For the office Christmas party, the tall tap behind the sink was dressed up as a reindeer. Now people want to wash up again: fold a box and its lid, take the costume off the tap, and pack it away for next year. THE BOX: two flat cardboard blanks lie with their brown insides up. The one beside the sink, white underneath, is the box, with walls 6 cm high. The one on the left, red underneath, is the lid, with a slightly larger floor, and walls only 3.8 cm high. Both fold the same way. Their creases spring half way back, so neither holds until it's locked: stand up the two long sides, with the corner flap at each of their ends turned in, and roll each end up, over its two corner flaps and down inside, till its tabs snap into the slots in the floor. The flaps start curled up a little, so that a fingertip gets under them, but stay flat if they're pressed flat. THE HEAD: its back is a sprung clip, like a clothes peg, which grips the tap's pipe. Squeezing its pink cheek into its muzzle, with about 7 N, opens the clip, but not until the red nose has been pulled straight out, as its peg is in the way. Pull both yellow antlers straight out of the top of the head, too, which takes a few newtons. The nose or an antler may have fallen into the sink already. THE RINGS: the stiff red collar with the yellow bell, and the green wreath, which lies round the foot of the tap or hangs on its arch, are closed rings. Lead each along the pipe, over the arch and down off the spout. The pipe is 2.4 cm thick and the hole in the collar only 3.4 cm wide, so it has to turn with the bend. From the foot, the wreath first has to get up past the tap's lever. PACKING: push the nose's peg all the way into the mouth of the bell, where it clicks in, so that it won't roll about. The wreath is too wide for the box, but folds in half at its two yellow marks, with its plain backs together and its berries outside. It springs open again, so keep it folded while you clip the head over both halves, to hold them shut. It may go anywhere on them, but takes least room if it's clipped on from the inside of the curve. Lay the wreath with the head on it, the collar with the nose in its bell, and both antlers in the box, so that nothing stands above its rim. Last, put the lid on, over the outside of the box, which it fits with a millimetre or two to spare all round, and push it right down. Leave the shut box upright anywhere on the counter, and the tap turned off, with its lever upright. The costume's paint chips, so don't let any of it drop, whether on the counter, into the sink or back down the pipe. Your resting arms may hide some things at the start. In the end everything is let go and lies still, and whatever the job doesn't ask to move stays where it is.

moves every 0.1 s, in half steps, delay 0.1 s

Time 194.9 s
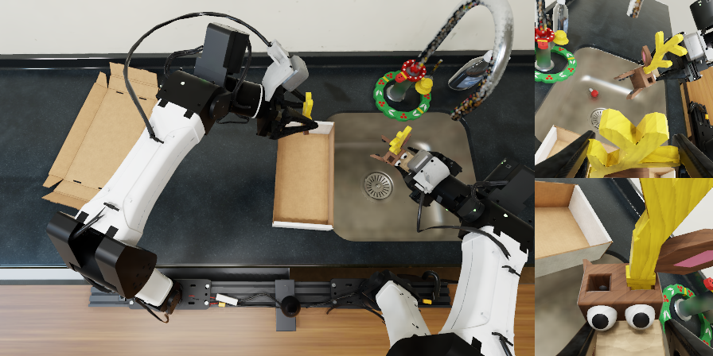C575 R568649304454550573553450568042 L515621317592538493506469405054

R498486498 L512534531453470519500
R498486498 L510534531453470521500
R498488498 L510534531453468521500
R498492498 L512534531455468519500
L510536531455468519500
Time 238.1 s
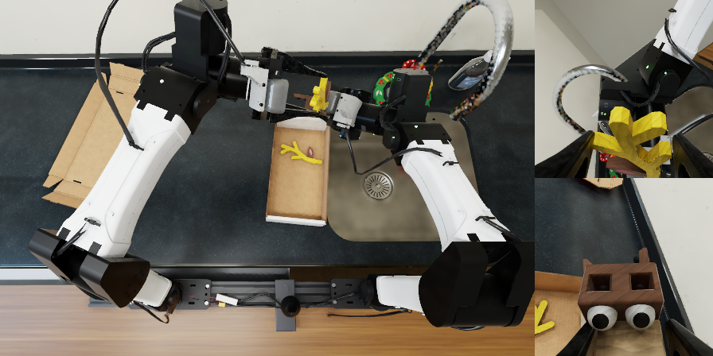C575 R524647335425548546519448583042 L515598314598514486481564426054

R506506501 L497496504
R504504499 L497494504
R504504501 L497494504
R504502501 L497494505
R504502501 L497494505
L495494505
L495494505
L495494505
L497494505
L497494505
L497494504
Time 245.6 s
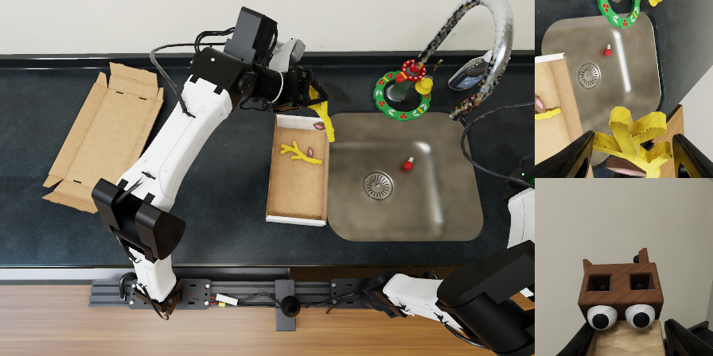C575 R646601324556474578579488439042 L520632331581558505557422475054

R549548471498524520500 L505528513480484510500
R548550467498524520500 L505528513478482510500
R555560460498528522500 L505530513478478510500
R545548468498524518500 L506528511482482509500
R542550466498524518500 L504530511480482508500
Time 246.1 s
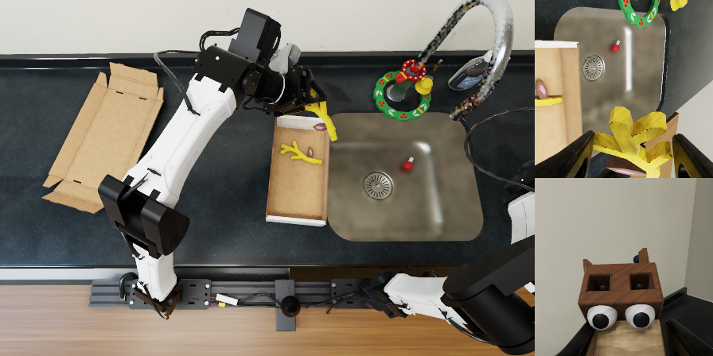C575 R656613319569485571572496430042 L519635331578562505562422492054

R541552461498526518500 L504534511478480510500
R548562455496528520500 L504538511475478511500
R538550463497524516500 L504530511482482510500
R535550460497524516500 L504528511482482510500
R534552456497526516500 L503528513480480510500
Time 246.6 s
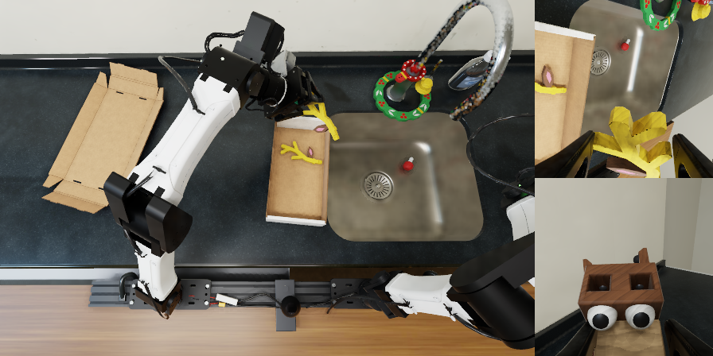C575 R662624313578496563563501422042 L519639331575566505566425509054

R539564449496528520500 L503534513478478510500
R533550460497524516500 L504530511482482509500
R529550457497524514500 L502530509482482510500
R528552455497526514500 L502530509482480510500
R532566445494528517500 L502534511479476512500
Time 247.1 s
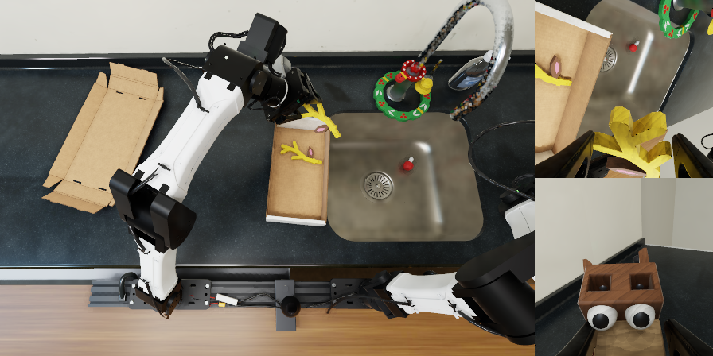C575 R668636306585507553553505415042 L519642332571570505567430525054

R526550454495524513500 L502530511483480511500
R522548451496524511500 L500532510482480510500
R521550449496526511500 L500532510482478510500
R522564441495530515500 L500534510479476512500
R518550453496524511500 L502530511483480511500
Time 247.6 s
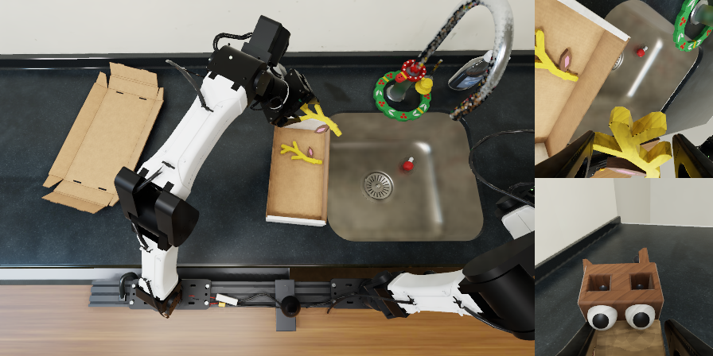C575 R672648298589517542541506409042 L518645332567574505567437540054

R516550450496524511500 L502532511483480511500
R515552448494526511500 L500532508483478511500
R514564440493530515500 L498534508481474512500
R510550451494524511500 L498532508483480511500
R509550449494524509500 L498534508483478513500
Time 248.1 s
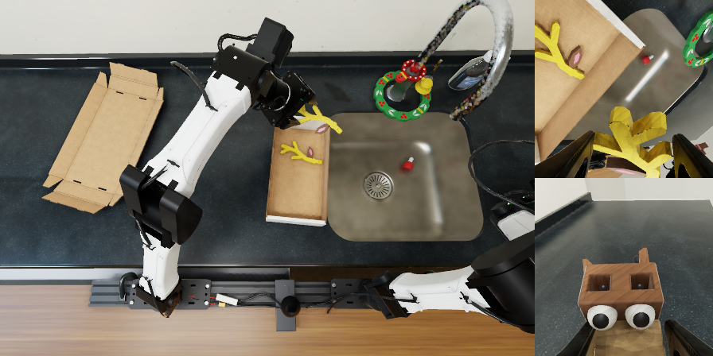C575 R674662288592529528527505404042 L517648332562578505563447556054

R507552446494526509500 L498536510483476513500
R507566438494528511500 L498536508481474512500
R506546450494524507500 L498530508485478511500
R505546456495522505500 L498532508483478511500
R502550460495520503500 L496534507483476513500
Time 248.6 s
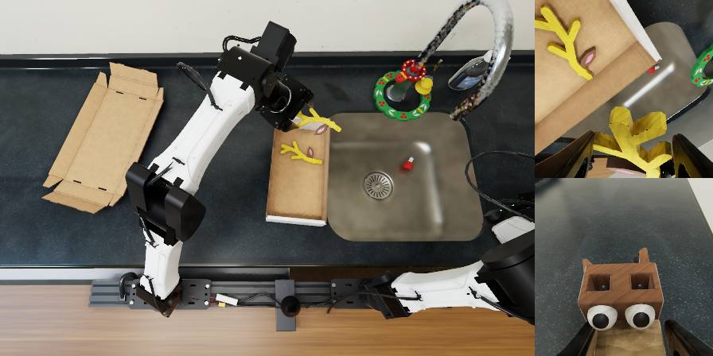C575 R674673280592536517517503402042 L516651332558581504558455568054

R499568453495520505500 L496538507481472514500
R498552461495518505500 L498532508485478511500
R501540474496514501500 L496536507485474515500
R505526485498510498500 L493542505480466516500
R502536488498508498500 L491554504476460519500
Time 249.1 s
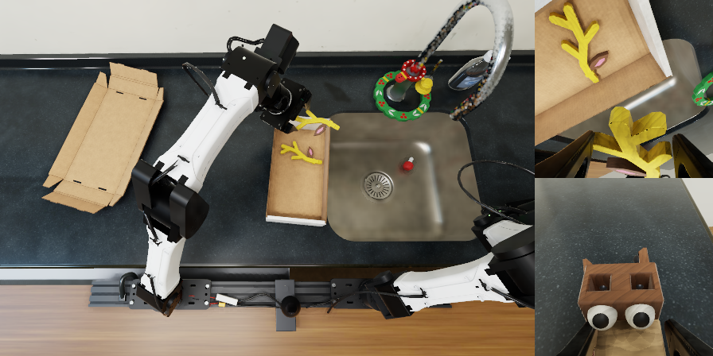C575 R674684275591540510510502401042 L515655332553585504550466579054

R502542488496508499500 L487562503473456521500
R502528488496508499500 L489556504480466518500
R502510490496506499500 L491554504485474515500
R502500490498506500500 L494552501489480514500
R502500490496506499500 L494556499489482514500
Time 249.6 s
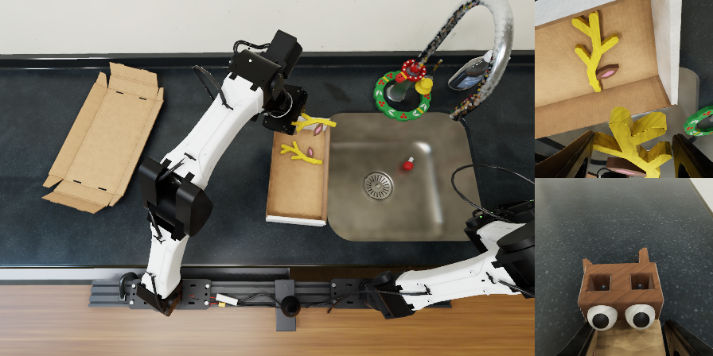C575 R674690275591540510510502401042 L514660332546589504534478591054

R502500490498506498500 L494556499489486514500
R502498490498506498500 L494552499489488512500
R502500490496506499500 L494554501492488511500
R502500490496506499500 L494556499492488511500
R502498490496506499500 L493554496489490512500
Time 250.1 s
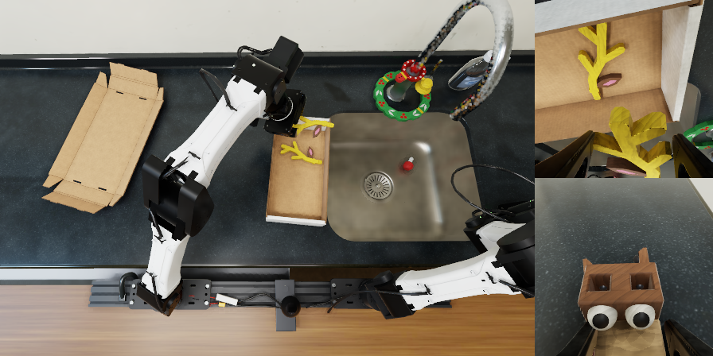C575 R673690275591539510510502401042 L513665332543590503529483594054

R502498490496506499500 L495540497492492511500
R502498490496506499500 L496536499494496509500
R502498490496506499500 L496534499494496509500
R502498490496506499500 L496534499494498507500
R502498492498506500500 L498534498494498507500
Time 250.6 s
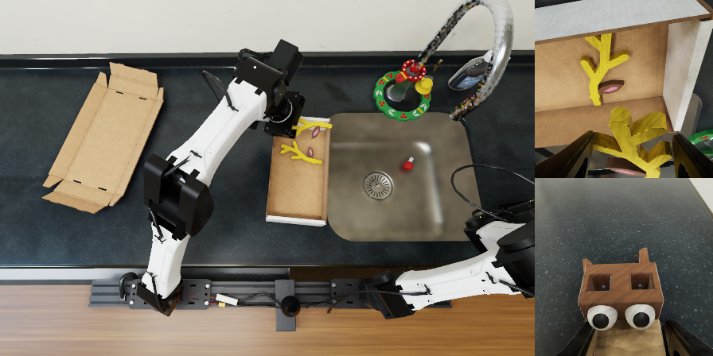C575 R674690274591539510509502400042 L513666332542591503526484595054

R502498492 L496534497496498507500
R503498496 L496534499496498507500
L496532497496498509500
L498526500496498507500
L498526500496498507500
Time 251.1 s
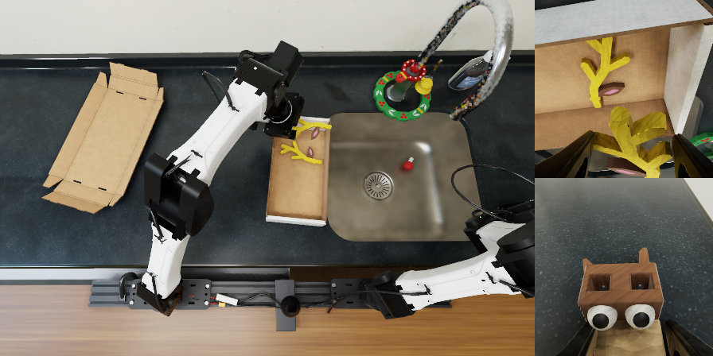C575 R674690274592539508508501400042 L513667332542591503526485595054

L498526500496498507500
L498526500496498507500
L498526500496498507500
L498526500496498507500
L498526500496500507500
L498522500497500505500
L500512502
L500504502
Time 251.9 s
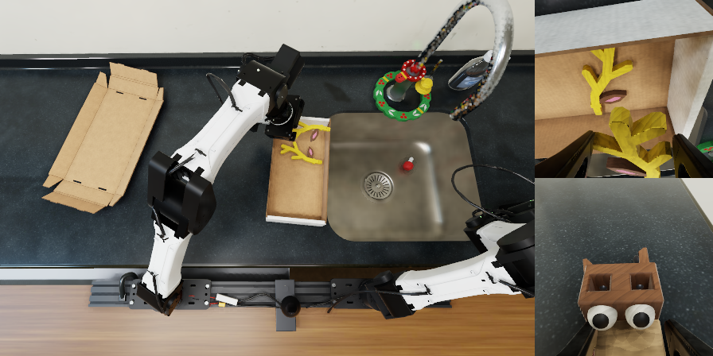C575 R674690273592539507507501400042 L513670332540592502526487596054

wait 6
R500500502 L500520502
R500502502 L502538502
R499502504 L500554500
R500502508 L497562495
R500502512500500500518 L495564495
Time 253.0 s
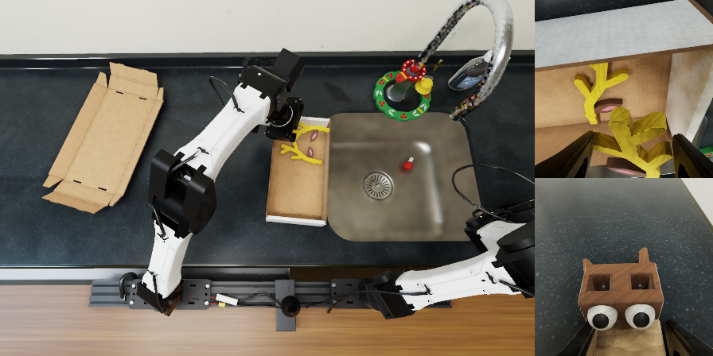C575 R674690273592539507507501400042 L513674333540592503526485595054

R500502512500500500518 L496562497
R499502516500500498539 L495562497
R498502520500498498530 L495562497
R474490517500496500514 L495544495
R455480511 L493526494
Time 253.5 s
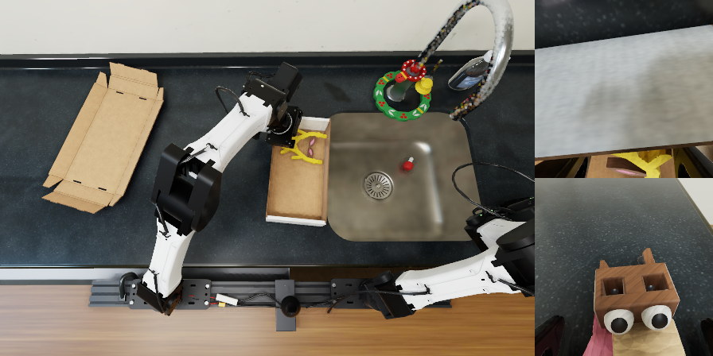C575 R674690274592539505505501400088 L513685333539592503526486596054

R452474506 L495512497
R452462504 L495512497
R457462501 L495512497
R455470501 L493512496
R461474502 L493512496
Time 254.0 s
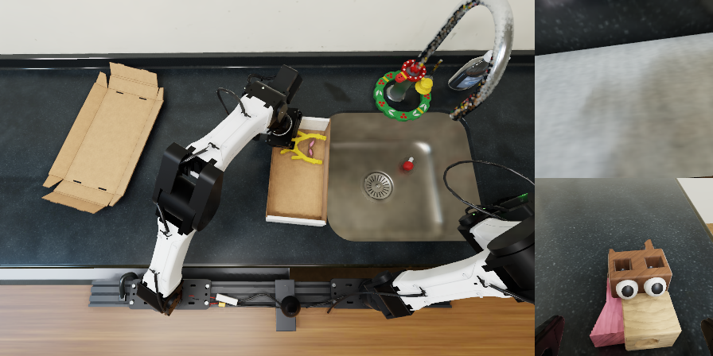C575 R666686274592540505506501400088 L513686333539592502526486596054

R465478501 L493510496
R471482502 L493510496
R479480502501498496500 L493512496
R485478503503498496500 L493512496
R485486503 L493510496
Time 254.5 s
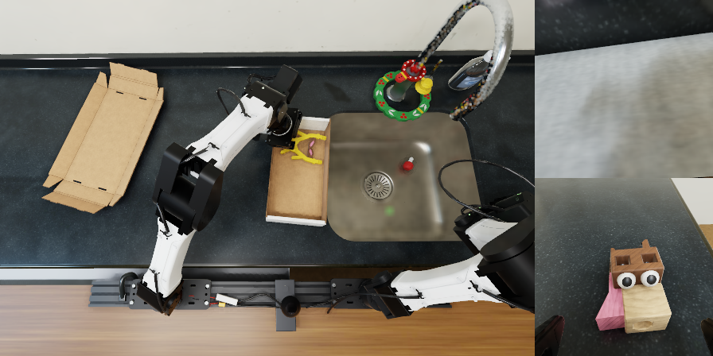C575 R663684274592539505505501400088 L513686333539592503526486596054

R485496503500496500500 L493512496
R485500503 L493510496
R485498503 L493510496
R485498503 L493510496
R485498503 L493510496
R485498503 L493510496
R485498503 L493510496
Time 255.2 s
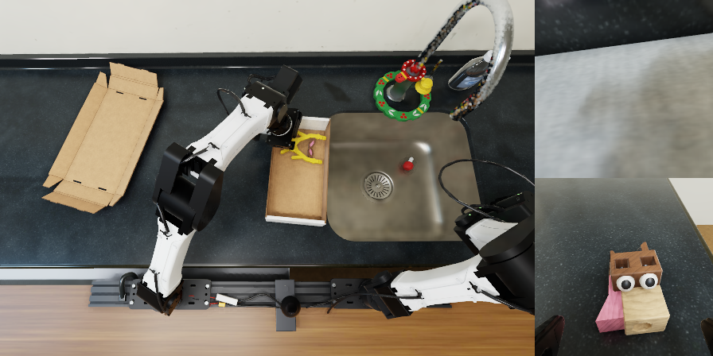C575 R663684274592539505505501400088 L513687333539592502526487596054

R489494506 L494506499
R495492505 L496504499
R497494504 L496504499
R497498504 L496504501
R497498504 L496504501
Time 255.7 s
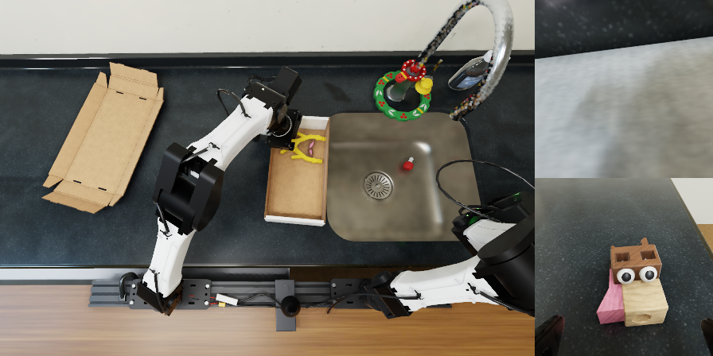C575 R661684274592540505505501400088 L513687332539592502526487596054

R499496504 L496504501
R499496504 L496504499
R499496504 L496504499
R499496504 L496504499
R499496504 L496504499
R499496504 L496504499
R499498504 L496504499
L496504499
L496504499
L498504498
L498504498
L498504498
L498504498
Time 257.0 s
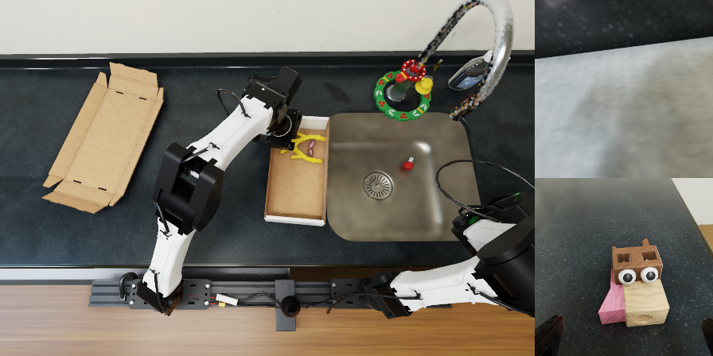C575 R661683274592539506506501400088 L513687332539592502526487596054

L498504498
L496504499500502502514
L496504499500502502507
hold
hold
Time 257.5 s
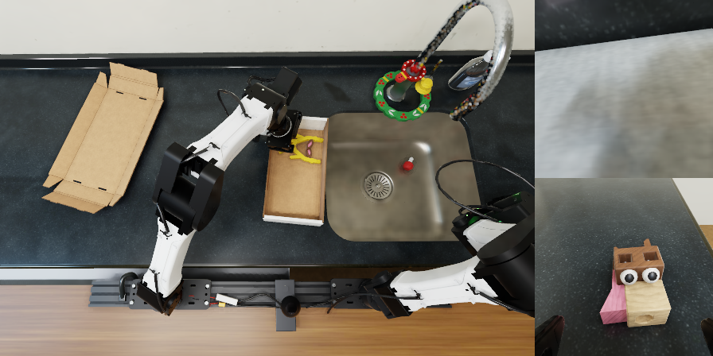C575 R661683275592539506506501400088 L513687332539592502526487596063

hold
hold
hold
L496482501
L489464502
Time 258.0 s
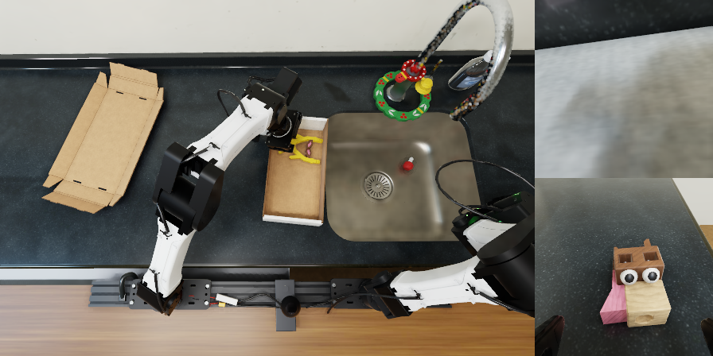C575 R661683275592539506506501400088 L513688332539592501527488595062

L487444503
L489424514507498495500
L491396523510498492500
L493374523512496490500
L497358526515496487500
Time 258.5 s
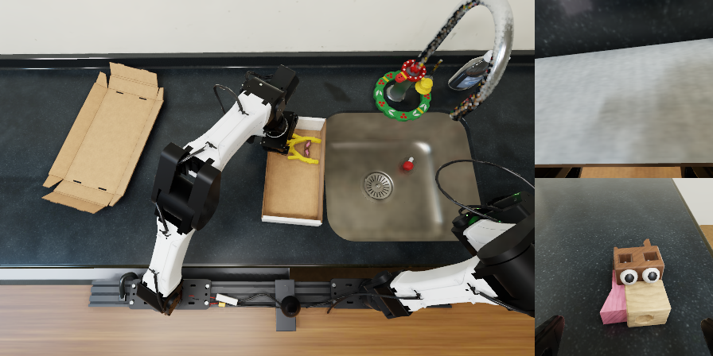C575 R661683275592539506506501400088 L509684329534594495529495596061

L498352522517498487500
L480342529525506487500
L463338533531514488500
L442356535538522492500
L430378535544526495500
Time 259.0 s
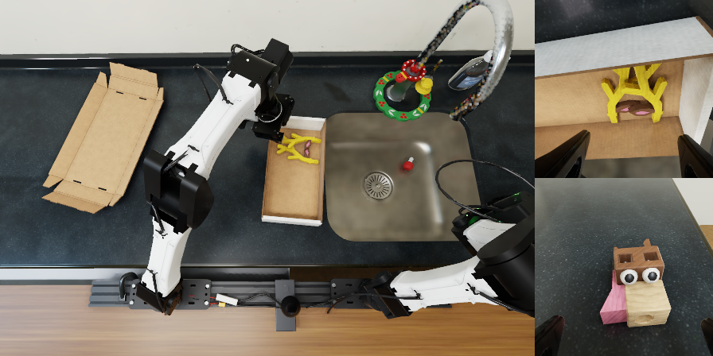C575 R661683275592539506506501400088 L502664332534594498534490594061

L440404522538524495500
L432422511535528501500
L427436507534532503500
L438442506530526502500
L432438504534528505500
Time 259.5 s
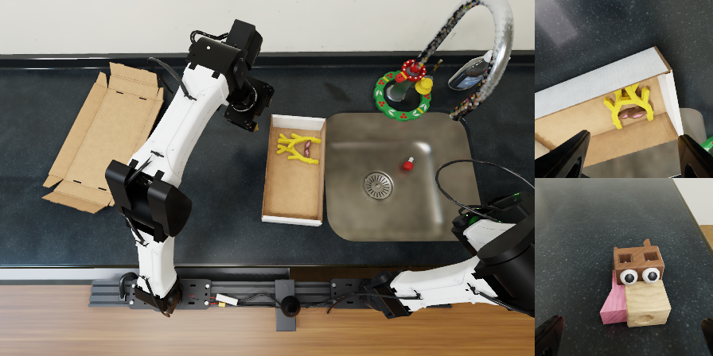C575 R661683275592539506506501400088 L490657335532594507548477585062

L429436500535532507500
L439440498531526506500
L433440498533528509500
L428444493532532511500
L438450493529526508500
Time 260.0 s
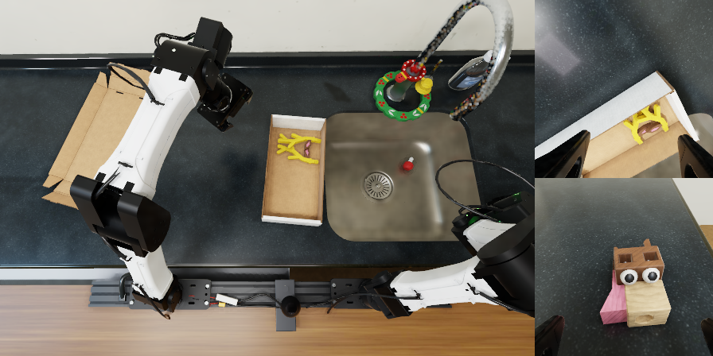C575 R661683275592539506506501400088 L476653335528595515563470571061

L433448490531528510500
L429450486532532513500
L442452486528526512500
L436452485530528514500
L431456480529532518500
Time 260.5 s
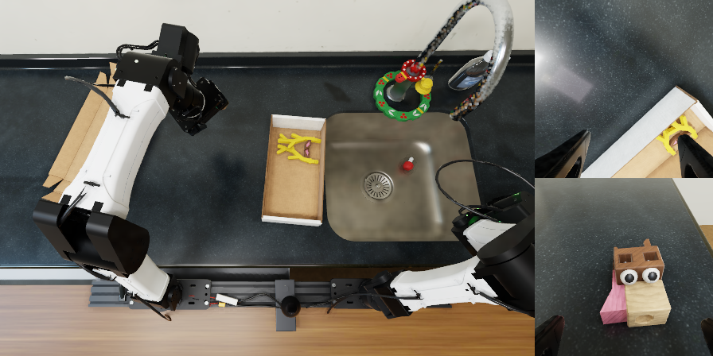C575 R661683275592539506506501400088 L463651332523595522577468555061

L443460480525526515500
L439460479527528518500
L436462473529532520500
L444464476523526517500
L442464474525528519500
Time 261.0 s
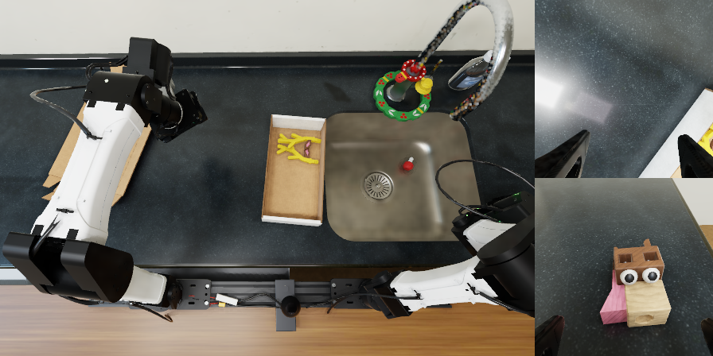C575 R661683275592539506506501400088 L448650326516595528590474536061

L437470469524532523500
L449472471521526519500
L447472469522528523500
L446476466522530523500
L452478468518524520500
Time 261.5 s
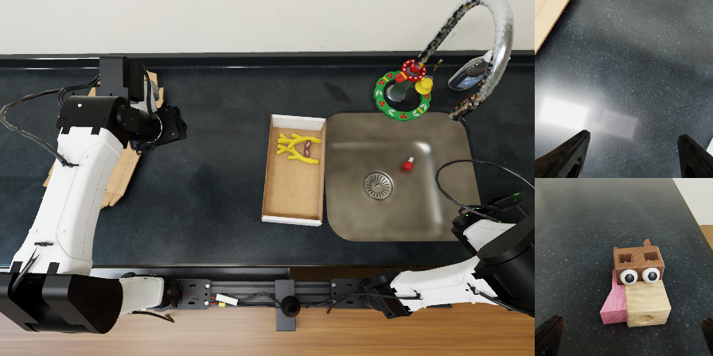C575 R661683275592539506506501400088 L437650320509594533597485518061

L459476473518524520500
L466478475516522520500
L465480472515520517500
L470478479515518515500
L477476485514514511500
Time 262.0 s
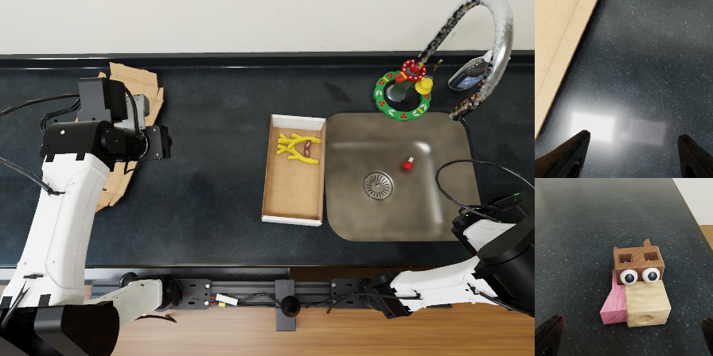C575 R661683275592539506506501400088 L430651314503593536600495505061

L487468491515508507500
L495458495518504504500
L498464500516500501500
L500476502510498500500
L499488504507498497500
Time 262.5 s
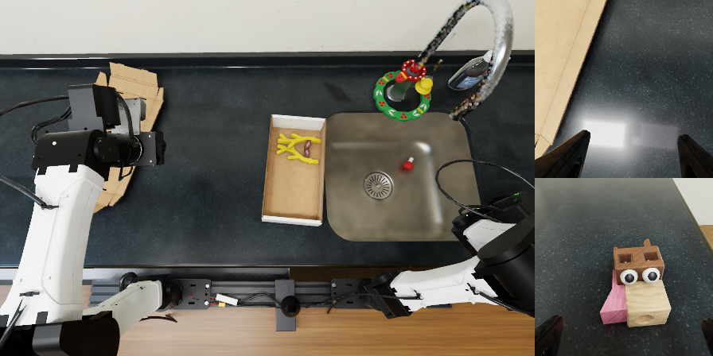C575 R661683275592539506506501400088 L428650313500592539600500500061

L499490504507498497500
L502488502507498497500
L502488502507498497500
L502488502507498497500
L502488502507498497500
L502488502507498497500
L501488504507498497500
L501488504507498497500
L502488502507498497500
L502488502507498497500
L502488502507498497500
L502488502507498497500
L500488500505498497500
R488478530490490498500 L502488500505498497500
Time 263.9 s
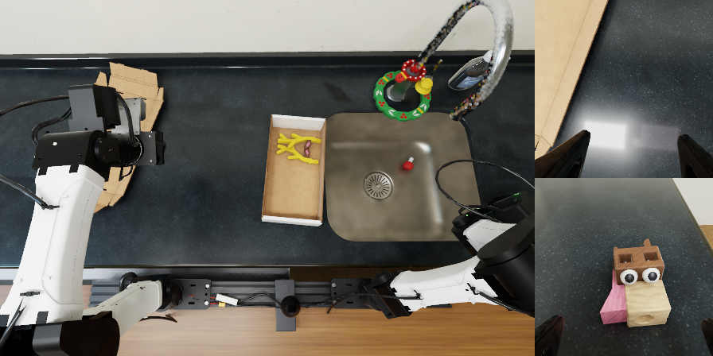C575 R661683275592539506506501400088 L428650313500592539600500499061

R475458562482480498500 L502488500507498497500
R467452581477474493500 L500488500505498497500
R474444585479476485500 L500486500505498497500
R484454570479480485500 L502486502507498497500
R480464567478482487500 L502486502507498497500
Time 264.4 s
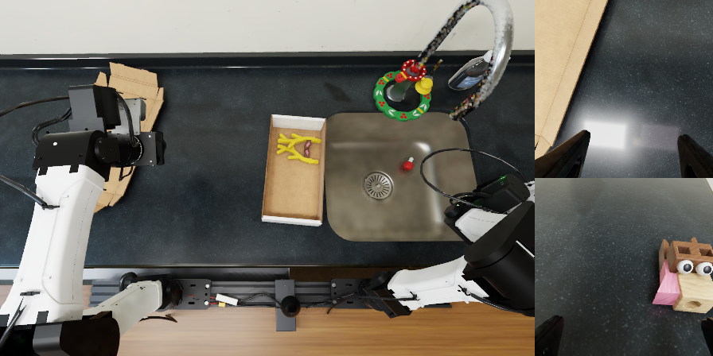C575 R653682287589542516523488403088 L428650313500592539600500499061

R476468569476480487500 L502486502507498497500
R478468569480482486500 L502486500507498497500
R474472568479480485494 L502486500507498497500
R470480567476480487494 L502486500505498497500
R471486561478482487494 L502486500505498497500
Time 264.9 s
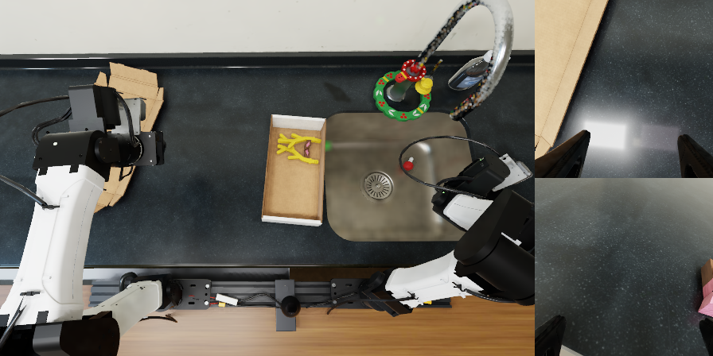C575 R645681301588541525538472412084 L428650313500592539600500499061

R467490563476482487492 L502486500505498497500
R463496562474480487493 L502486500505498497500
R464496558476482489500 L502486500505498497500
R462496557474482488495 L500486500507498497500
R457494559472482486495 L500486500
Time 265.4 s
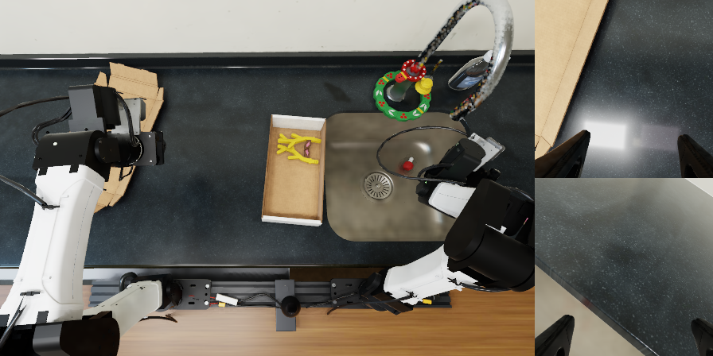C575 R635681313585540534550457425074 L428650313500592539600500500061

R462494554476484487500 L502490500
R459496553475482485495 L504494503
R455496552473482484495 L504496503
R460496547474484487500 L504496503
R456490546473484484494 L504496503
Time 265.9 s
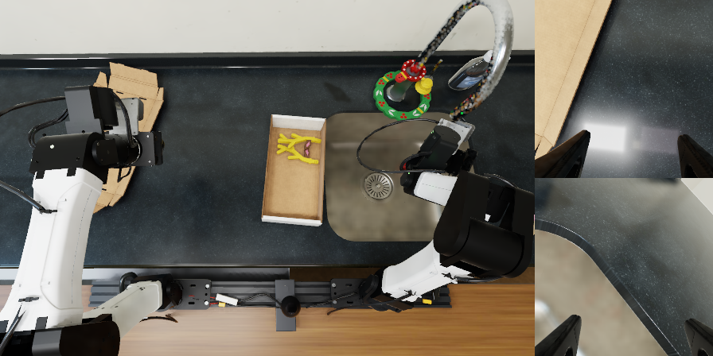C575 R623681324582541541558442442067 L427649313500591540600500500061

R453488548473484482494 L504496503
R461488543477486485500 L502496502
R457486542475484483495
R451484541473484480495
R460484537477486483500
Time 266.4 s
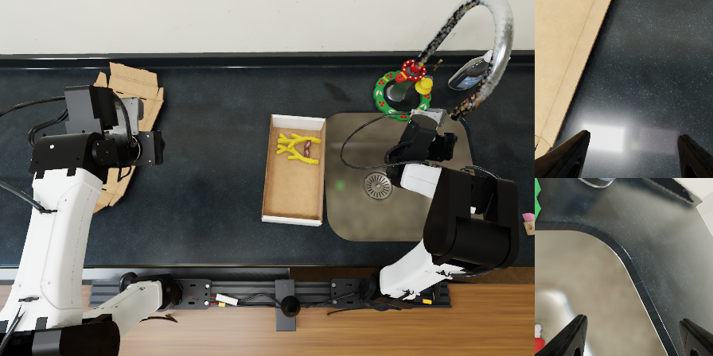C575 R612681331579542545559429463058 L428649313500591541600499500061

R457478540477486481494
R453474541476484479494
R457474538482486480500
R453470539482486478495
R451466539481486476495
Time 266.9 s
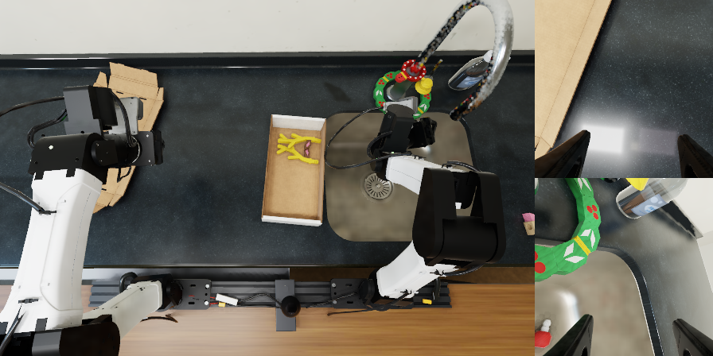C575 R599678338576541550554418484049 L428648313501591541600499500061

R453466539482486476500
R451462539483486474495
R452458537481486472495
R450458537483486474500
R436446544482484468500
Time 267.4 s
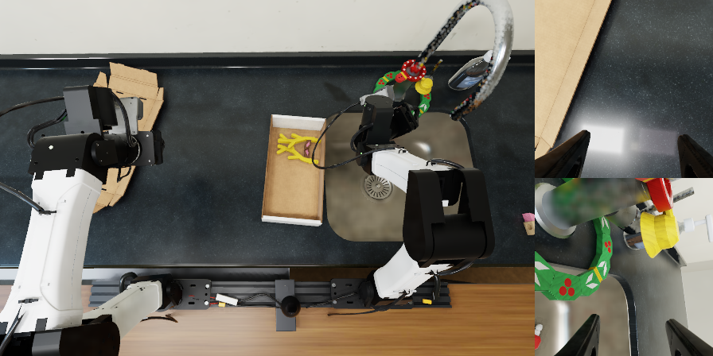C575 R586671346574536557543410501043 L428648313501591541600499500061

R427434548483482464500
R441440551484484466500
R468458545485490472500
R493476535488496477500
R498482530491498482500
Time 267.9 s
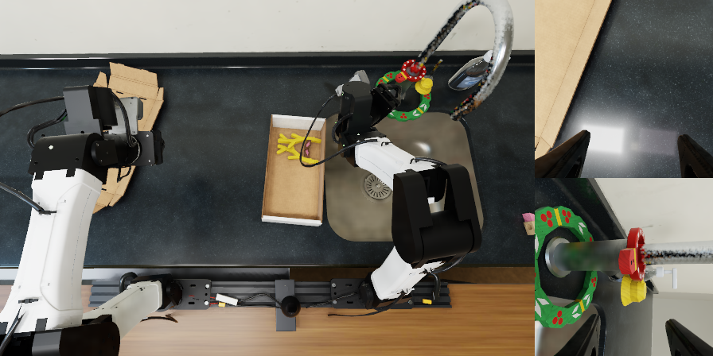C575 R575663353572529563527405513043 L428648313501591541600499500061

R496482530495498487500
R494480529496498489500
R494478527498498489500
R496482522499498494500
R496484520503500496500
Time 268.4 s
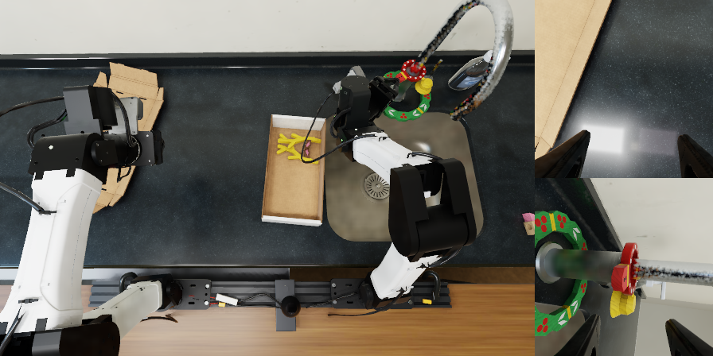C575 R574661357572526564519404518043 L428648313501591541600499500061

R498484518
R499488516
R500494512
R500494512
R500496510
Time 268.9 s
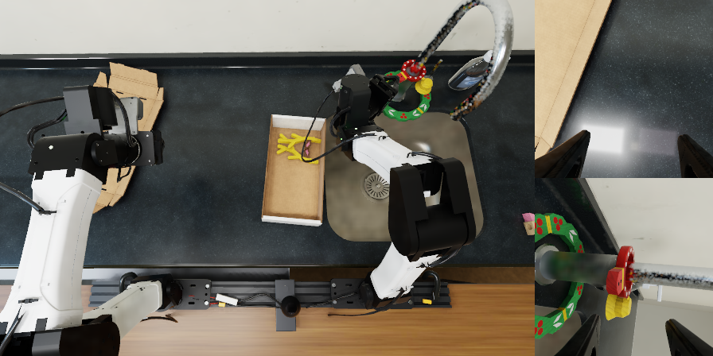C575 R574660358572525565518403518043 L428648313501591541600499500061

R500496510
R500496510
R500496510
R500496510
R500496510
R500494510
R501492506
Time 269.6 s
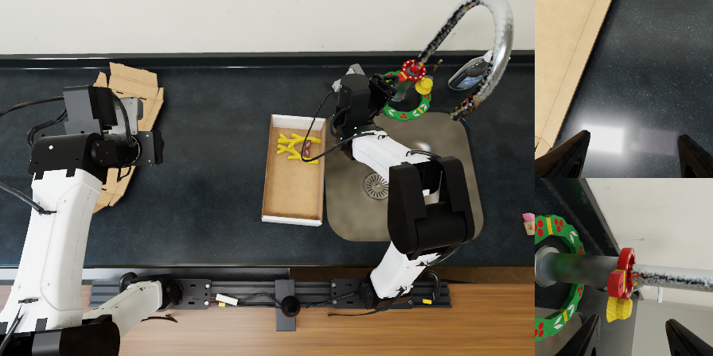C575 R574661359572525565518403518043 L428648313501591541600499500061

R499494504
R500496502
R500496502
R500496502
R502496502
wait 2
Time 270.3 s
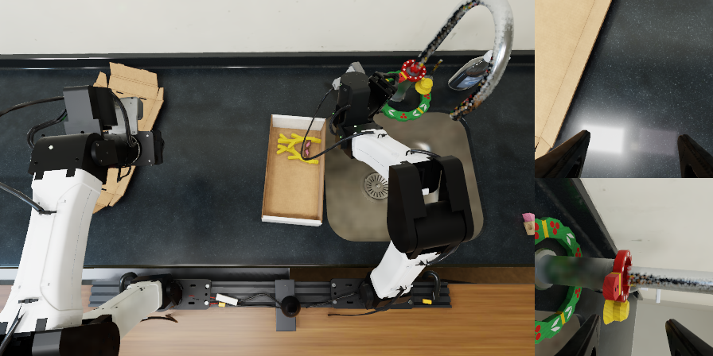C575 R574660359572525565518403517043 L428648313501591541600499500061

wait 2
R513512509508500489500
R527526518517498479500
R540552514510498469500
R547580501493500464500
R544572497482502470500
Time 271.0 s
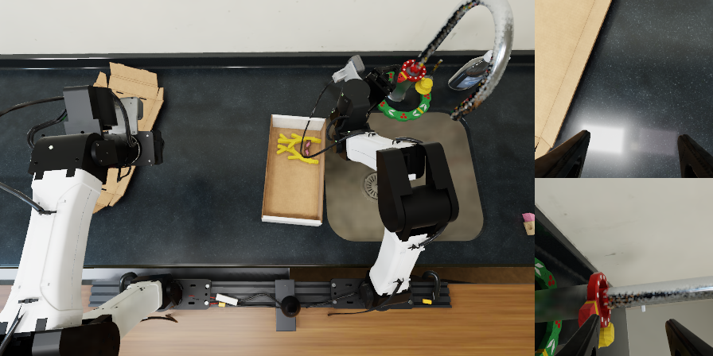C575 R575658364573504569512401494043 L428648313501591541600499500061

R538550502480500479500
R531526508486496487500
R530512514493496493500
R524508513495496495500
R519502516496496497500
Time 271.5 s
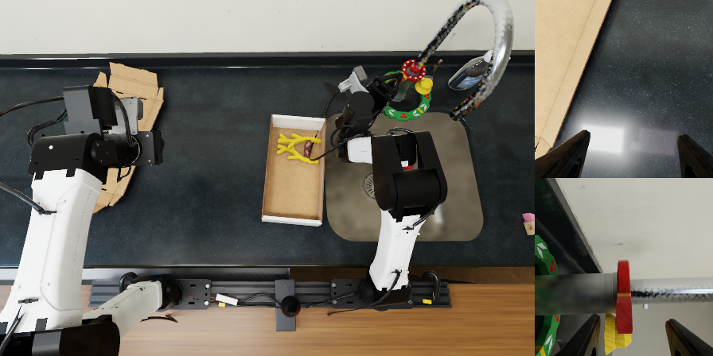C575 R581666365575501567501400501043 L428648313501591541600499500061

R519500516
R523504517
R525508515
R523510515496496499500
R520508514496496499500
